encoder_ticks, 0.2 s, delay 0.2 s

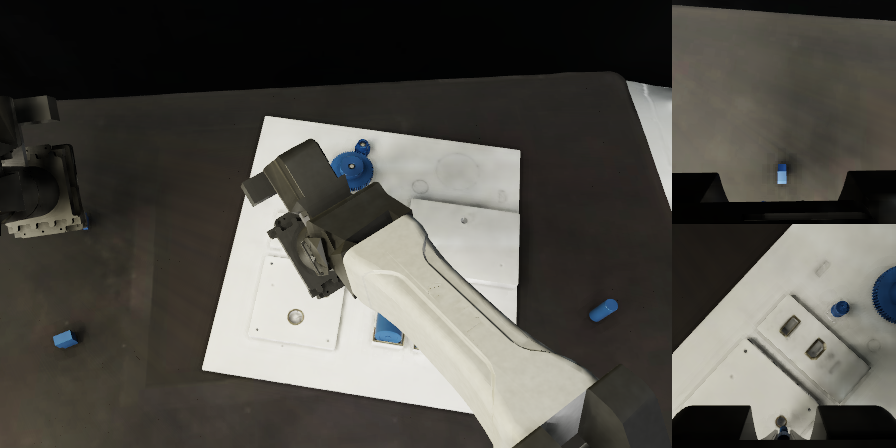R joints 30 120 98 -46 0 0, 392 -26 56, 32 18 -93, 49 -87 0, 9. L joints 6 122 98 -35 0 0, 493 298 59, 51 5 -86, 9 -100 0, 30. Camera 154 -14 735, 42 -4 -91, -7 -100 1
2384,3417,3159,1528,2047,2051,9,2112,3435,3163,1648,2049,2050,30

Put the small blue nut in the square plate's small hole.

2388,3416,3161,1526,2048,2055,2,2113,3513,3271,1615,2051,2054,30
